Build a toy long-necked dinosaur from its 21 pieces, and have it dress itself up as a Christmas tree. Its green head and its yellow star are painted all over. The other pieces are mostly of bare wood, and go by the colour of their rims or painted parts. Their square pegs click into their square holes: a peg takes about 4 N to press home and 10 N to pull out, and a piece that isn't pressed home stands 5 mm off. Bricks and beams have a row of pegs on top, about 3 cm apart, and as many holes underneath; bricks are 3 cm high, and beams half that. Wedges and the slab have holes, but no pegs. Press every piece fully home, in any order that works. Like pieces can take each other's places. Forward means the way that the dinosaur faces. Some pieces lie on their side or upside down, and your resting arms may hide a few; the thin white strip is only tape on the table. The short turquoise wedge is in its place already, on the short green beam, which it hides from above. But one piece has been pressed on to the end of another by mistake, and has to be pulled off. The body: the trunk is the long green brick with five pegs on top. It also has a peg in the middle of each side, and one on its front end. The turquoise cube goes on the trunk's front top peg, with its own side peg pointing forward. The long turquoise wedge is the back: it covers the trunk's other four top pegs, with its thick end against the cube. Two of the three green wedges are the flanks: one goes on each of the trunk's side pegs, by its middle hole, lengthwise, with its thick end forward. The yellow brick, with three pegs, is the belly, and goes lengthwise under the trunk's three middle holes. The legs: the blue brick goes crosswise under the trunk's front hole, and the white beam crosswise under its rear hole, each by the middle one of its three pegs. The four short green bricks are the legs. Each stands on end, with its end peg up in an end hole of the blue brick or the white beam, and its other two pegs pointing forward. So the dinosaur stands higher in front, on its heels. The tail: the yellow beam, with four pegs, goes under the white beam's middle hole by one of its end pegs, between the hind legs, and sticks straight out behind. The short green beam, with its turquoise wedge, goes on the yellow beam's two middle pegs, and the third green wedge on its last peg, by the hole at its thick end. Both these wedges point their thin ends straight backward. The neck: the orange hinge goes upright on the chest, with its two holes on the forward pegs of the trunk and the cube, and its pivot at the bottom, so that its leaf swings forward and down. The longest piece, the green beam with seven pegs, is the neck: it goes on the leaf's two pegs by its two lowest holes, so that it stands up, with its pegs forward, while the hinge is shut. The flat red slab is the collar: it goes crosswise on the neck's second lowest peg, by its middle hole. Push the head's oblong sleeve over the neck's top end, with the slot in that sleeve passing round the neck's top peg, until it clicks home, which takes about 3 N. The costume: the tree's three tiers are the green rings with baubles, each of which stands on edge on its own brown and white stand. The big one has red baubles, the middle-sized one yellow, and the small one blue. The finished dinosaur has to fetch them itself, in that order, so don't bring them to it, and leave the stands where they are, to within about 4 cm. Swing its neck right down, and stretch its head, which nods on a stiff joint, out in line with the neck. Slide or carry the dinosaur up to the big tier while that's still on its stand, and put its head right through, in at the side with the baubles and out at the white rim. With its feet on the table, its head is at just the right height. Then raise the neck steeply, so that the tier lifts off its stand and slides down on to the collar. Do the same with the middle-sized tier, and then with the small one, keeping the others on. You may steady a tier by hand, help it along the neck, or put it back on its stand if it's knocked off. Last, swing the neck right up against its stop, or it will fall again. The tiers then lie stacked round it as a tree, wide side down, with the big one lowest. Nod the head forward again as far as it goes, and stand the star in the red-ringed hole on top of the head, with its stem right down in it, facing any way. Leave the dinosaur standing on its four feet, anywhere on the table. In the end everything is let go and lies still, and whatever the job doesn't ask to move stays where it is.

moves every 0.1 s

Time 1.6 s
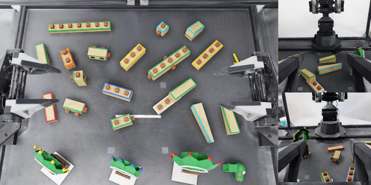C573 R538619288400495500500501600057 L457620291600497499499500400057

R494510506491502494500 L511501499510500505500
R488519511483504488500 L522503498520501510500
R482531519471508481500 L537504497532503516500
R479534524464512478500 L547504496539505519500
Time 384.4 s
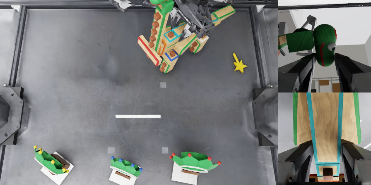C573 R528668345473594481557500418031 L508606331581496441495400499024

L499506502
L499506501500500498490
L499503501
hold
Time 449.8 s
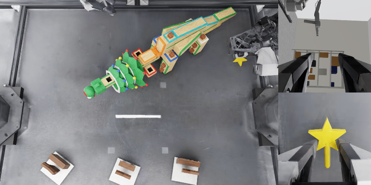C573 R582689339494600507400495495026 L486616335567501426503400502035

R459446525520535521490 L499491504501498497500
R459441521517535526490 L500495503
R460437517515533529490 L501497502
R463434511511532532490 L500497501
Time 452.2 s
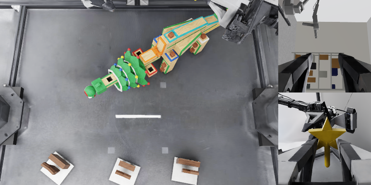C573 R528597334410492543542508590026 L486614336569500427501400501035

R490489500500499504490
R495487498500499504490
R496488497500498503490
R496488497501498503490
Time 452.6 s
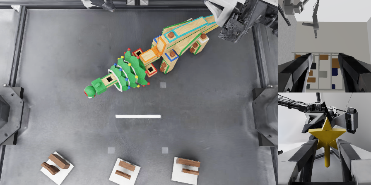C573 R527597334410492543542510590026 L486614336569500427501400501035

R497488498501499503490
R498491498
R499494498
R499497499
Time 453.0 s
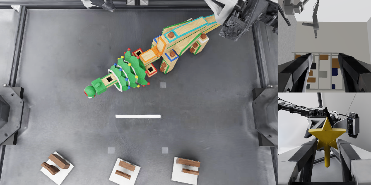C573 R526595334410490542541510590026 L486614336569500427501400501035

R499498499
hold
hold
hold
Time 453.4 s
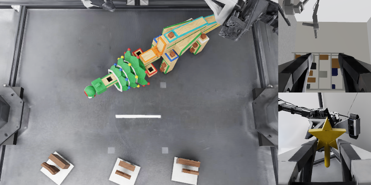C573 R526594333410489542541510591026 L486614336569500427501400501035

hold
L490513499506500497471
L481524498511500494471
L466539494515501491484
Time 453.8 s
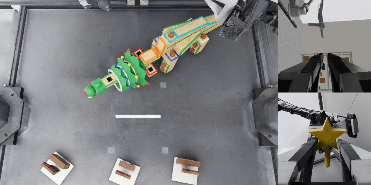C573 R526594333410489542541510591026 L482619336569502428494401491004

L456549489518502489500
L448551481519503487500
L445549473518505486500
L446544467516506485500
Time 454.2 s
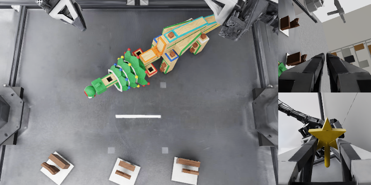C573 R526594333410489542541510591026 L464634330568507427473410466002

L448539463514506485500
L462536467512507483500
L474535472512507481500
L494543480514508476500
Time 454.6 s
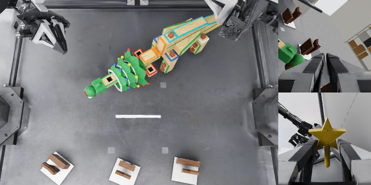C573 R526594333410489542541510591026 L452645322565506424448430450002

L508553485515509473500
L522563487516509473500
L531568486516509474500
L532565486515508477500
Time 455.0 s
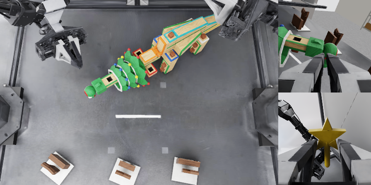C573 R526594333410489542541510591026 L460665319560501420424468443002

L528560484512507480500
L519547484508506487500
L512537485505505492500
L504522489501503497500
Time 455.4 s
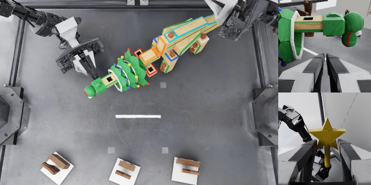C573 R526594333410489542541510591026 L467679316556501417418491444002

L500512491
L498506492498502501500
L498505492498502501500
L497505492497502502500
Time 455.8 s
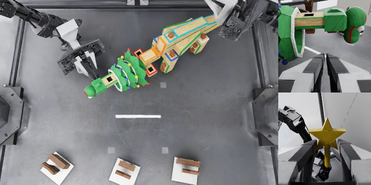C573 R526594333410489542541510591026 L468681316556501417418492444002

L497505492497502502500
L498504493497502502500
L497502494498502501500
L498501496
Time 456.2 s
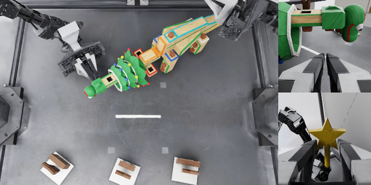C573 R526594333410489542541510591026 L467682314555500416417491445002

L498501498
hold
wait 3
L505499493
L510499485
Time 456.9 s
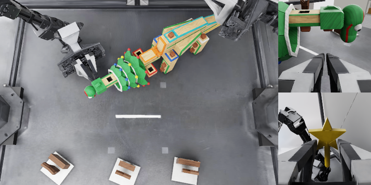C573 R526594333410489542541510591026 L468682313555500416417490446002

L515498480
L517497478
L516496483
L514495486
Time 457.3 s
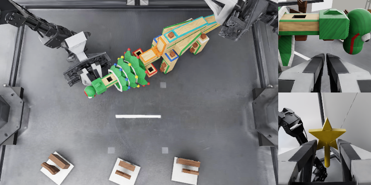C573 R526594333410489542541510591026 L472682305554499416416488447002

L509490493501499499500
L505486498501499500500
L502482501499499503500
L501479501497499505500
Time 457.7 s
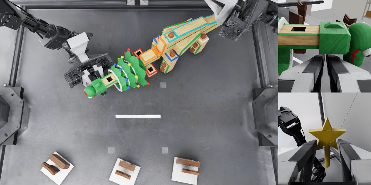C573 R526594333410489542541510591026 L473679304554500416417484447002

L501475502496499508500
L501471501494500510500
L502465503493500511500
L503461503492499512500
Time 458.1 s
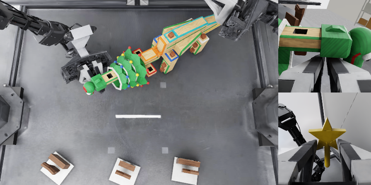C573 R526594333410489542541510591026 L473670304554500416421465450002

L505460504491499513500
L507460506491499513500
L510461507491499512500
L512459508492499511500
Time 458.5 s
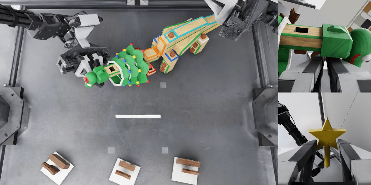C573 R526594333410489542541510591026 L475659305554500416431442457002

L515460510493499511500
L517460512493499511500
L519460513493499511500
L519461514492498511500
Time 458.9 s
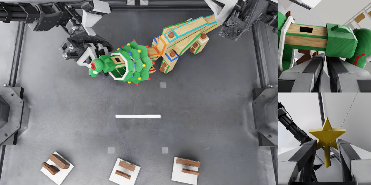C573 R526594333410489542541510591026 L479649307553501415446423465002

L521462514492499510500
L522463515492499510500
L524463516493499510500
L524465517493499511500
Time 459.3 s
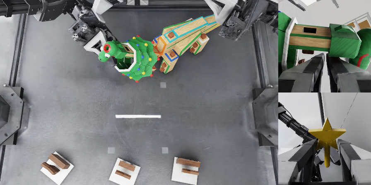C573 R526594333410489542541510591026 L485639312553501415462411476002

L526467517492499511500
L527470518492499511500
L527474518492499511500
L527475518492499511500
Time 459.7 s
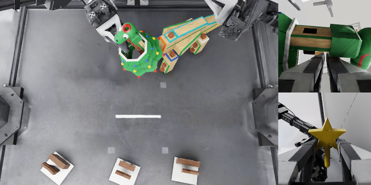C573 R526594333410489542541510591026 L493632317553501415481403487002

L527477517493498510500
L526479517494498508500
L524482515494499507500
L523483514495499506500
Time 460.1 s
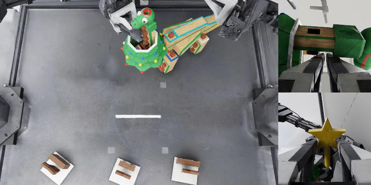C573 R526594333410489542541510591026 L501628322553501415498400497002

L515485510498499502500
L514486508498499501500
L514486508498499502500
L512487507498498501500
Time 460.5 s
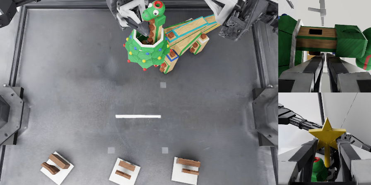C573 R526594333410489542541510591026 L505627325553501415505400502002

L511486506499499500500
L510486506499499500500
L510487505500499500500
L509488505500498500500
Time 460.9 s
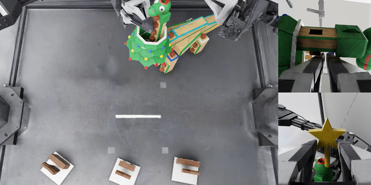C573 R526594333410489542541510591026 L507627327553501415510401505002

L510487505500499499500
L509487505500499499500
L509487505500499499500
L506487503
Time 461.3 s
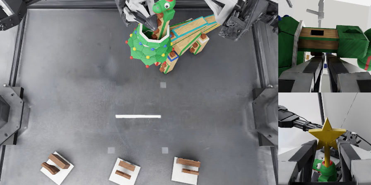C573 R526594333410489542541510591026 L509627328553501415515401507002

L504487502501499496500
L503487501501499496500
L504487501501499496500
L503487501502499496500
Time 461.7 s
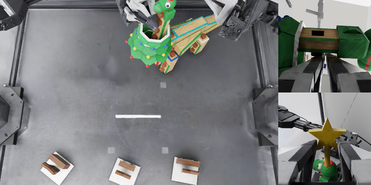C573 R526594333410489542541510591026 L510627328553501415515401508002

L503487500502499496500
L502490500501499497500
L501492500501499497500
L501493500
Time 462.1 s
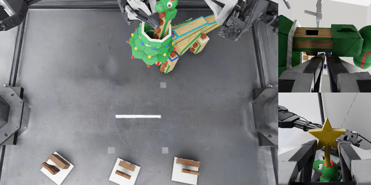C573 R526594333410489542541510591026 L511625328554500416513401508002

L500494499
L500495499
L499497500
L499497499
L499497500
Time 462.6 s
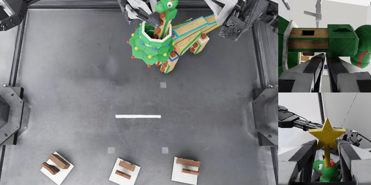C573 R526594333410489542541510591026 L511624328554500416511401507002

hold
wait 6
L499500499
L497500498
L496500497
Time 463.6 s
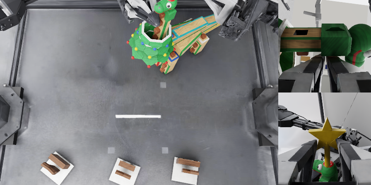C573 R526594333410489542541510591026 L510623328554500416510401506002

L494503497
L496505498
L497505499
L498505499
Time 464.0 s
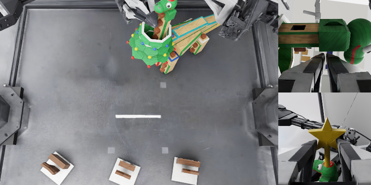C573 R526594333410489542541510591026 L509622327554500416510401506002

L499505500
L499505500
L499505500
L500504500
L500504500
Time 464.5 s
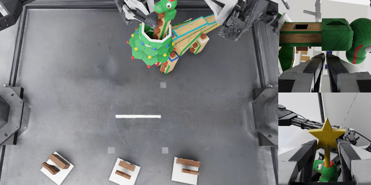C573 R526594333410489542541510591026 L509623327554500416510401506002

L500502500
L500502500
hold
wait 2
R493502503500501500490
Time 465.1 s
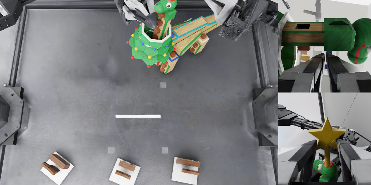C573 R526595334410490543542510590026 L509623327554500416511401507002

R487503505501502500490
R488502503
R488500503
R489500504500501500490
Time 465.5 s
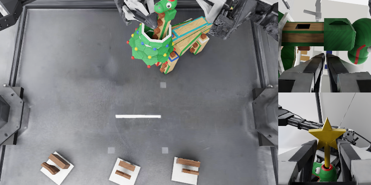C573 R522596336411490544543509590026 L509623327554500416511401507002

R489499503
R490498502
R493498501500501501490
R495501501
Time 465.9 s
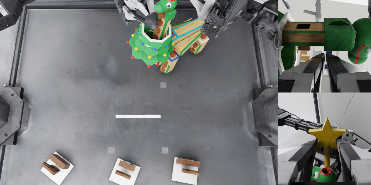C573 R519597337411491546545508589026 L509623327554500416511401507002

R496503499
R496504500
R497504499
R498504499
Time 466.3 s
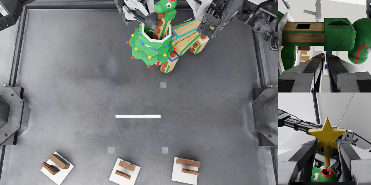C573 R518597337412490546545509589026 L509623327554500416511401507002

R500503498
R500502498
R500502498
R500503498
R500503499
R500502499
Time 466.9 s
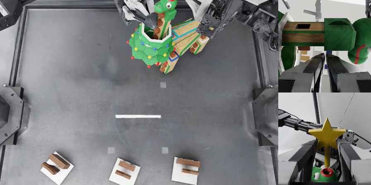C573 R517598337412489546545509589026 L509623327554500416511401507002

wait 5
R500502500
R499505500
R498507500
R498508500 L500500501500500500505
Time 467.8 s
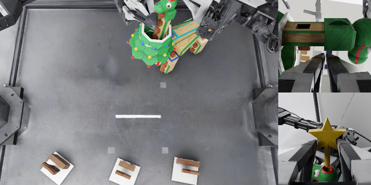C573 R517599337412490546545509589026 L509623327554500416511401507002

R498509500
R498509500
R498508499
R499507499
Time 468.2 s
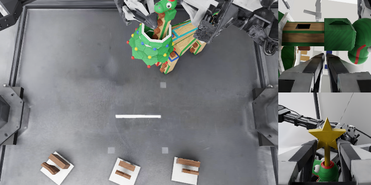C573 R517602337412489546545509589026 L509623327554500416511401507002

R499508500
R498508500
R498509500
R498508500
